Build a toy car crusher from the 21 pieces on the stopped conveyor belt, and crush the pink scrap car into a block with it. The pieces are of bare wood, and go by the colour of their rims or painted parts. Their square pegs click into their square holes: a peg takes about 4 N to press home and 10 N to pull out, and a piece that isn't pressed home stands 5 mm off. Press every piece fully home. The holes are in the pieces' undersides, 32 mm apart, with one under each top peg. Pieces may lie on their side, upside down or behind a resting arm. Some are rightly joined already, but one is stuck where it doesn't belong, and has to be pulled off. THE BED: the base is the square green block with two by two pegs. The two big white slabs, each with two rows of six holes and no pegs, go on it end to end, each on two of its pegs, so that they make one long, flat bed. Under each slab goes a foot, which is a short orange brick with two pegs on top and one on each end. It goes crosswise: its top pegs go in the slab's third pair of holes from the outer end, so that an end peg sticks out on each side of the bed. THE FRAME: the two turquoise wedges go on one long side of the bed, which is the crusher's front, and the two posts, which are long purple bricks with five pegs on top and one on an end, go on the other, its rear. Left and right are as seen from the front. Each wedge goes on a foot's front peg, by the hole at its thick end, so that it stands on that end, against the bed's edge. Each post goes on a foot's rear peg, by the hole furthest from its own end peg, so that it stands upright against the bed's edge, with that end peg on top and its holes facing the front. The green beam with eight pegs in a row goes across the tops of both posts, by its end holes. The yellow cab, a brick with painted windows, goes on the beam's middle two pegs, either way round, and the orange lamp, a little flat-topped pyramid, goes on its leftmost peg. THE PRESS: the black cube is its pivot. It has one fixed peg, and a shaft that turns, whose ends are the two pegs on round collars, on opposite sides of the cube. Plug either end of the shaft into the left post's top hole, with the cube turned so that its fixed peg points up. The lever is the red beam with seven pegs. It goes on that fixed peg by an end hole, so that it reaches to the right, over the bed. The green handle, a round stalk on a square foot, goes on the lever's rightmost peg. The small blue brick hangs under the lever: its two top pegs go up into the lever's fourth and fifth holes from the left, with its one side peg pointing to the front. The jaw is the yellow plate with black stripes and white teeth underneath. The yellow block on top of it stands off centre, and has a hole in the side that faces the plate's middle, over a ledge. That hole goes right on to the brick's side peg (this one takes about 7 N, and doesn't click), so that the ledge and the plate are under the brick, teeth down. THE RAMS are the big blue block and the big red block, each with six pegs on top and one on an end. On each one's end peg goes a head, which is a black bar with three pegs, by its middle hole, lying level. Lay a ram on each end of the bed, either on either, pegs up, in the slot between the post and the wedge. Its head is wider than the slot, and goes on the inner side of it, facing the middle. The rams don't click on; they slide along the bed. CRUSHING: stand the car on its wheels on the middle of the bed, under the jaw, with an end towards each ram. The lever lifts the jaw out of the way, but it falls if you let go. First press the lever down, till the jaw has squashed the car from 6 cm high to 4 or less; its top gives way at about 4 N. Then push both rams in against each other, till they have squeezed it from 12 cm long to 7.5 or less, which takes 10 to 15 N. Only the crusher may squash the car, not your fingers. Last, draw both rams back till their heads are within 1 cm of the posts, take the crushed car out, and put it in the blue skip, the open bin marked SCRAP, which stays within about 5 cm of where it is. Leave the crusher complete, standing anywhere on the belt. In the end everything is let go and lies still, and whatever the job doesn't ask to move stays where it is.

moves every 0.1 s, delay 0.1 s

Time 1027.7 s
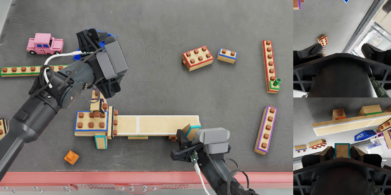C563 R535682321470548583405474480031 L483647358537557573464436568085

R505510502502500490490 L506511489493505506500
R504509502502500489490 L507514487491507506500
R504510502502500489490 L508517484490508506500
R503508503502500490490 L506512486492507506500
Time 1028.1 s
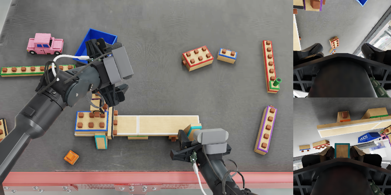C563 R536684322475549583404479483031 L487655354539568562468447578085

R503507503503500490490 L507515483491508506500
R503507503503500489490 L509517479489509506500
R503505504503500490490 L507514482491509506500
R503504503503500491490 L506512483493508505500
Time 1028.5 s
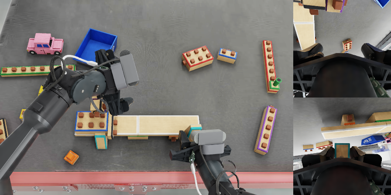C563 R537686322480551584402484486031 L491663348542577548474460588085

R502503503503500491490 L505511484494508505500
R502502503503500491490 L506511483493509505500
R502502504503500492490 L506514482492509505500
R501502505502500492490 L508519479490511505500
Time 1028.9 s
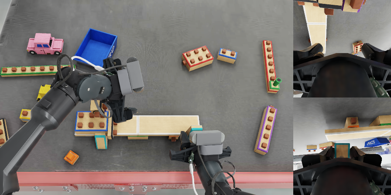C563 R539688322485552584401488490031 L495670343544582536479471593085

R499502505502500492490 L510524476488512505500
R498501505502499492490 L509522477489512505500
R499501505503499492490 L508525479489511505500
R499501505503499493490 L506525481491511505500
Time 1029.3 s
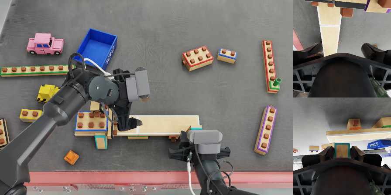C563 R539689322489554584401491493031 L499679338546587520487485598085

R499501505503499493490 L505524483492511506500
R498500504503499494490 L503520484493510505500
R498499504503499494490 L500516486494509505500
R498499504503499494490 L499511488496508505500
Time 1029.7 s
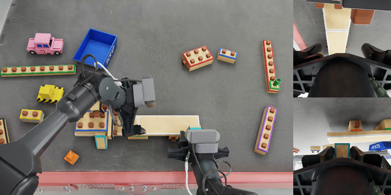C563 R539691323493555583400493496031 L503690335545589508492495600085

R499499504503499494490 L497508489497507505500
R499499504503498494490 L497505489498507504500
R499498504503498494490 L496503490499507504500
R499498504503498494490 L497503490499507503500
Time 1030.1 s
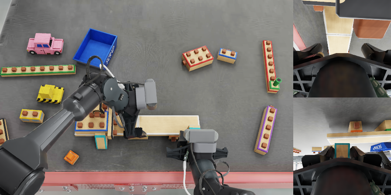C563 R539691323495556583400494498031 L503694335544590505494498600085

R499498504503498494490 L497503490499506503500
R499498504503497493490 L497504491499506504500
R499498504504497494490 L496502491499506504500
R499498504504497494490 L495499491499506503500
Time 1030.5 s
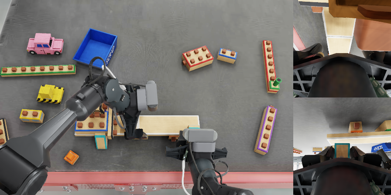C563 R538691323496556583400494499031 L504696334543590503495499600085

R500497504504497494490 L495496491500506503500
R499497504504496494490 L495494491500506503500
R499496504504496495490 L495494491500505503500
R499496504504497495490 L495494491500505503500
R499497504504497495490 L495494492500505503500
R499497504504496495490 L494494492501506503500
R499497504504496495490 L494493492501506503500
R499497504504496495490 L495493492501506503500
R499497504504496495490 L495493492500505502500
R499497504504496495490 L494493491500505503500
R499497504504496495490 L494494492500505503500
R499497504504496495490 L494494492500505503500
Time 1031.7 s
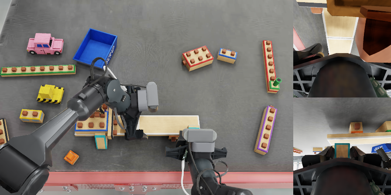C563 R538692323496556583400495499031 L504697334543590502495500600085

R499497503503497495490 L494493492501506503500
R501499502502498496490 L494493492501506503500
R502499501502499497490 L494494492501506503500
R501499500 L494494492500505503500
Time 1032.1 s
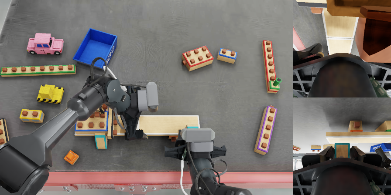C563 R538691324496554584400498496031 L504697334543590502495500600085

L494493492500505503500
L494493492500505503500
L494493492501506503500
L495493492501506503500
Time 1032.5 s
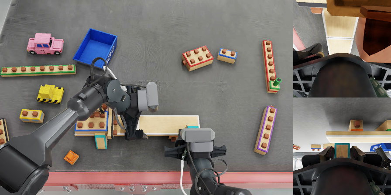C563 R538691324496554584400499496031 L504697334543590502495500600085

L494493492501506503500
L494493492500505503500
L494493492500505503500
L494493492501505503500
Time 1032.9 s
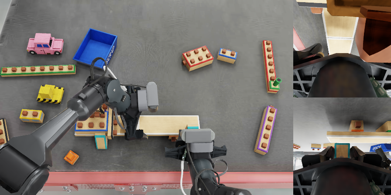C563 R538691324496553585400500496031 L504697334543590502495500600085

L495496490501507503500
L496498489501507503500
L498503488501508503500
L500506487501508503500
L501507487500508503500
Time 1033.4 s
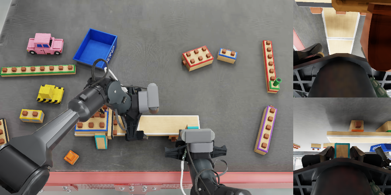C563 R538691324496553585400500496031 L505699334543590502496499600085

L500505489500507503500
L499503490500507503500
L499503491500506503500
L498501491500506502500
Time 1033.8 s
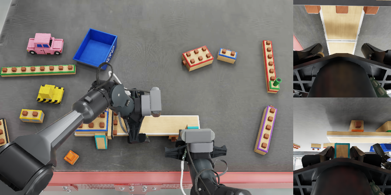C563 R538691324496553585400500496031 L506702333542591502498499600085

L498501490500506502500
L498500491500506503500
L497498491500506503500
L496497491500506503500
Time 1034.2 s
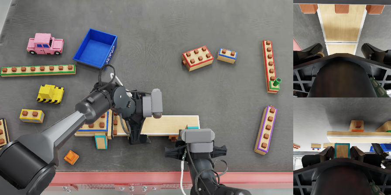C563 R538691324496553585400500496031 L507704333543590501498499600085

L495494491501506502500
L495493491501506502500
L495494491500506503500
L495493491500506503500
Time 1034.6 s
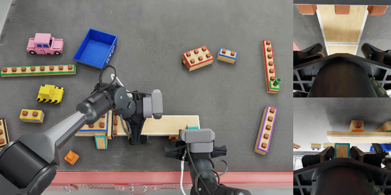C563 R538691324496553585400500496031 L507705333543590501498499600085

L495492491500506502500
L495492491500506502500
L495492491500506503500
L495493491500506503500
L495492491500506503500
L495492491501506503500
L495492491501506503500
L495493491500506503460
L494493492500506503460
L494493492501506503460
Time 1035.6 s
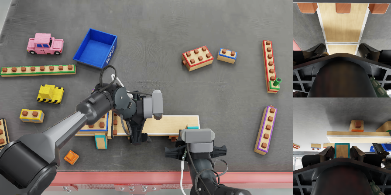C563 R538691324496553585400500496031 L508705333543590501498499600067

L494493492501506503460
L494493492500506503460
L494493492500506503460
L494493492500506503490
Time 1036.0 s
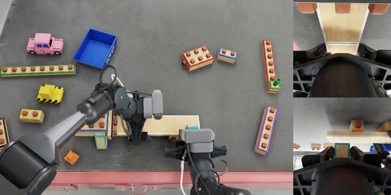C563 R538691324496553585400500496031 L508705333543590501499499600063

L494493492501506503490
L494493492501506503490
L494493492500505503490
L494493492500505503490
L494493492500505503490
L494493492500505503490
L494493492500505503490
L495493494501505502490
L495493494501505502490
L495493493501505502490
L495494493501505502490
L495493494501505502490
L495493494501505502490
L495494493501505502490
L495493494501505502490
L495493494501505502490
L495493494501505502490
L499490504505504501490
L502487512508503500490
L504486518510502498490
L504487516509502498490
L505487516508501498490
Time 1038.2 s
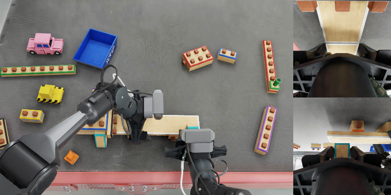C563 R538691324496553585400500496031 L507705333542591502501497600063

L506487517507500497490
L505487516507500497490
L504487513506500497490
L502489508504500498490
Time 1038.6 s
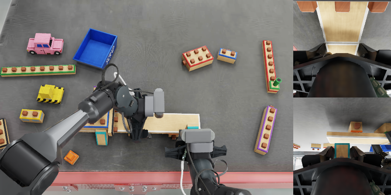C563 R538691324496553585400500496031 L508705335542591503501496600063

L501491505502500499490
L500492502501500499490
L499493500500500500490
L499494497499500500490
L498495495497500501490
L497496494497501501490
L498495495
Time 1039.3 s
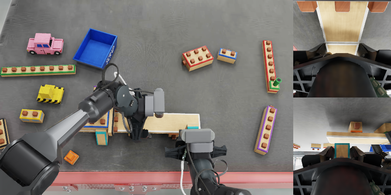C563 R538691324496553585400500496031 L508705335541591502501497600063

L499495496
L499495497
L499494498
L499494498
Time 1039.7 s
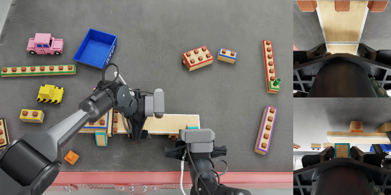C563 R538691324496553585400500496031 L508705334541591501501498600063

L499494498
L499494498
L499494498
L500494499
L500494499
L500494500
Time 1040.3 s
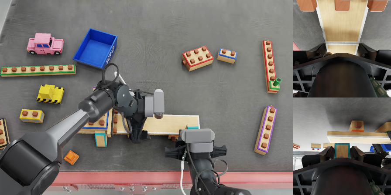C563 R538691324496553585400500496031 L508705333540591500502499600063

L500494500
L500494500
R499503499499500500490 L499500499500500501490
R497505498 L498507499500500502490
R491513492496498501490 L498506499
R486520487494498501490 L498505498
R489516490495498501490 L498505497
R490517489495499502490 L498505497
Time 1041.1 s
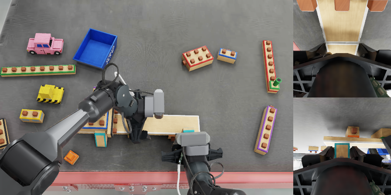C563 R535694322495556583400501493031 L508705333540591500502499600063

R490518489494499502490 L498505497
R491516490495499502490 L498505497
R493515491495500501490 L498505497
R494514493496500501490 L498505498
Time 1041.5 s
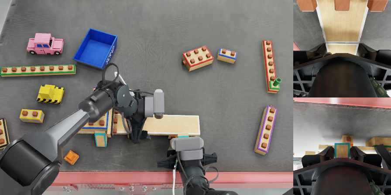C563 R532699319493560580400500491031 L508705333540592500502499600063

R495513494496500501490 L498505498
R496511497497501502490 L498504498
R497510500 L498504498
R498509502 L498504498
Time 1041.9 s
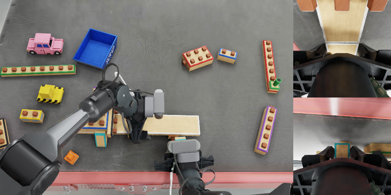C563 R530703318493562578400501490031 L508705333540592500502499600063

R500507502 L498504498
R501506502 L498504498
R502506503 L498504498
R503505502 L498504498
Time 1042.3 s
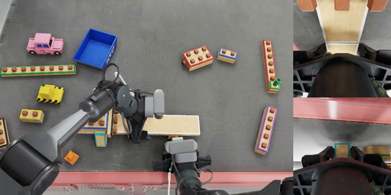C563 R529705318491562578401500489031 L508705333540592500502499600063

R503503501 L498504498
R504501500499503501490 L498504498
R504501500499503501490 L498504498
R504501500 L499504498
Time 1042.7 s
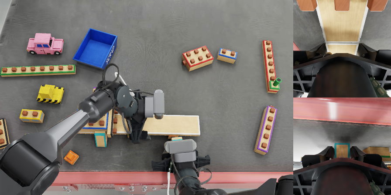C563 R529706318491562578401500489031 L507705333540592501502498600063

R504500500499503501490 L498504498
R504500500500503501490 L498504498
R504500500500503501490 L499504498
R504500500499503501490 L499504498
R505499501500503501490 L498504498
R505499501500503501490 L498504498
R504499500500503502490 L499504498
R504499500500503501490 L499504498
R504499501500503501490 L498504498
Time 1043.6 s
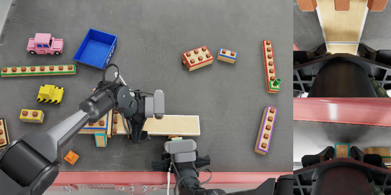C563 R529706318491562578401500489031 L507705333540592501502498600063

R505499501500503501490 L499504498
R505499501500503501490 L499504498
R504499501 L498504498
R504499501 L498504498
R504499501 L499504498
R504499500 L499504498
R504499500 L498504498
R504499501 L498504498
R505499501500503501490 L499504498
R505499501500503501490 L499504498
R505499501 L498504498
R504499501 L498504498
R504499500 L499504498
R504499500 L499504498
R504499501 L498504498
R505499501500503501490 L498504498
R505499501500503501490 L498504498
R505499501500503501490 L499504498
R504499501 L499504498
R504499500 L498503499
R504499500 L498504499
R504499501 L499504498
R505499501500503501490 L499504498
R505499501500503501490 L499504498
R505499501500503501490 L499504498
R504499501500503501490 L499504498
R504499501 L499503499
R504499500 L499503499
R504499500 L499503499
R504499500 L499503499
R504499500 L499503499
R504499500 L499503499
R503499500 L499503499
R503499501 L499503499
R503499501 L499503499
R503499501 L499503499
R503499501 L499502499
R503499500 L499502500
R503499500 L499502500
R503499500 L499502500
R503499501 L499502500
R503499501 L499502500
R503499501 L499502500
R503499500 L499502500
R502499500 L499502500
R502499500 L499502500
R503499501 L500502500
R502500503 L499505499500500501490
R502501505 L498508499500500502490
R501502507501501501490 L498508498
R499502508 L497508498
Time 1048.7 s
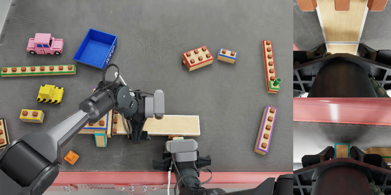C563 R530707319493562578400499491031 L507705333540592501502498600063

R499500509502500501490 L497508495498501502490
R499498510 L497509493497501503490
R499496509502500501490 L497509491497502503490
R499495508 L497510490497502503490
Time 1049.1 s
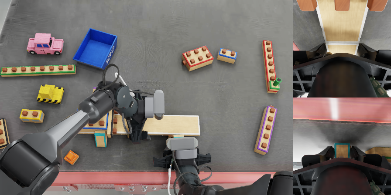C563 R530707321493561579400500491031 L507705333540592501502498600063

R498498505 L498509491497502503490
R498500504 L499508491497502502490
R497501504 L499508491497502502490
R496501504 L499508491497502502490
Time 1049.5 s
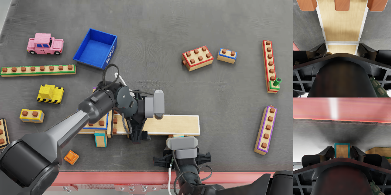C563 R530708321492561579400499491031 L507705333540592501501498600063

R493499505502500501490 L500507491497502502490
R490496505502499501490 L501507491497502502490
R488496505503499501490 L501507491497502501490
R486495505504499501490 L501507491497502501490
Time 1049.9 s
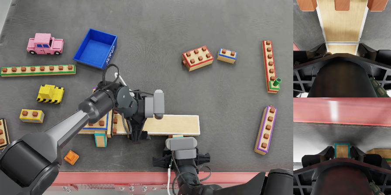C563 R530708321493561579400500491031 L507705333540592501501498600063

R487494506506500503490 L501507490497502502490
R488494507508502505490 L501508489497502502490
R492494507509504502490 L500508489496503502490
R495493506510506498490 L500509488496503503490
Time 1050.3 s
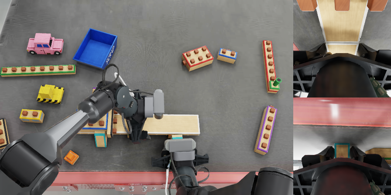C563 R529708322494556583400500493031 L507705334540592502500498600063

R498492507507508499490 L499509488496504503490
R501492507505510502490 L498510487496504503490
R501493507504507503490 L498510487496504503490
R502493507504505502490 L498510487496504504490
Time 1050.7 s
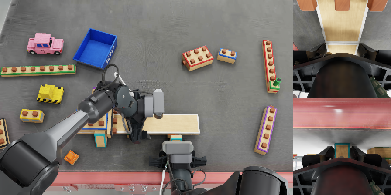C563 R529708322499553585400501499031 L507705334540592502500498600063

R502493507503503502490 L498510487496504503490
R502493507503503501490 L498510487496504503490
R502493507503503501490 L498510487496504503490
R502493507503503501490 L498510487496504503490
R502493507503503501490 L498510487496504503490
R502493507503503501490 L498510487496504503490
R502493507503503501490 L498510487496504503490
R502493507503503501490 L498510487496504503490
R502493507503503501490 L498510487496504503490
R502493507503503501490 L498510487496504503490
R502493507503503501490 L498510487496505503490
R502493507503503501490 L498510487496505504490
R502493506503503501490 L498510487496505504490
R501496506501499502490 L498510487496505503490
R501498506499495503490 L498510487496505503490
